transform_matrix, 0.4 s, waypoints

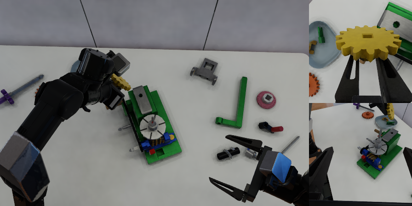R 188 -138 303, 41 88 -23, 90 -43 -1, 96. L 409 125 179, 51 -27 -82, -64 -75 -16, 24. Camera 71 4 894, 38 1 -93, 3 -100 0
right matrix: 0.105 0.905 0.413 0.188 0.207 -0.426 0.881 -0.138 0.973 -0.007 -0.232 0.303; gripper: 0.096
left matrix: 0.572 -0.642 0.510 0.409 -0.605 -0.750 -0.266 0.125 0.554 -0.157 -0.818 0.179; gripper: 0.024

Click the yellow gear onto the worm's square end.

right gripper: 0.097
left matrix: 0.470 -0.829 0.302 0.303 -0.836 -0.528 -0.149 0.124 0.283 -0.183 -0.942 0.151; gripper: 0.000
